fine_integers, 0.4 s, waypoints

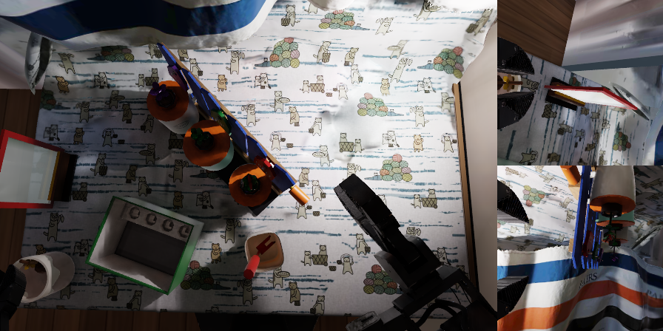R 199 -117 227, 81 58 -11, 4 15 99, 64. L 35 455 144, 76 20 -62, 26 -97 1, 21. Camera 157 24 691, 15 2 -99, 2 -100 -1
19908,-11749,22749,8048,17768,15063,6366,3543,45517,14353,-27106,-3643,-13260,2099

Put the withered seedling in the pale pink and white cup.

19910,-11749,22751,8057,17769,15072,6348,2202,45338,19352,-27071,-3644,-13266,2166
